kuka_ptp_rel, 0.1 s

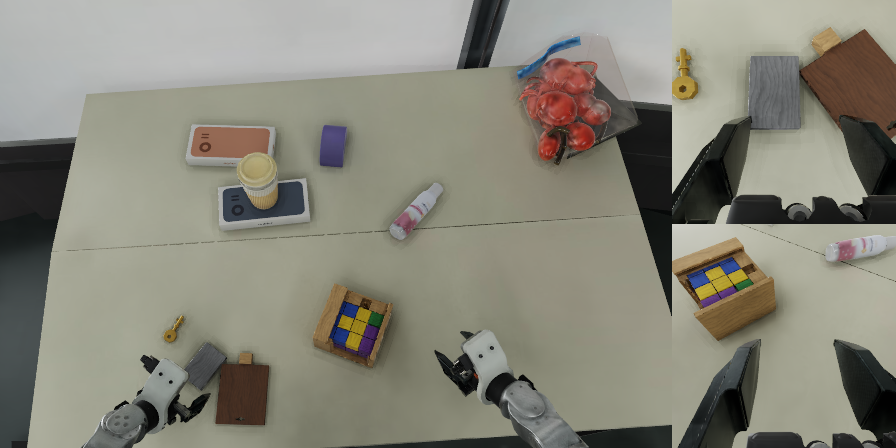R joints 9 -104 15 -27 85 -3 8, 279 -173 119, 68 52 -51, 60 -80 -1, 49. L joints 17 113 -37 -14 -79 -23 -19, 220 259 50, 55 -39 -74, -57 -82 1, 61. Camera 48 -8 1058, 43 3 -90, 3 -100 -2

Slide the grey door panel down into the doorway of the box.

R: GRIP(49.7)
L: PTP_REL {A1 0.04, A2 -0.38, A3 -0.14, A4 1.16, A5 0.14, A6 -0.22, A7 -0.93}
L: GRIP(61.6)
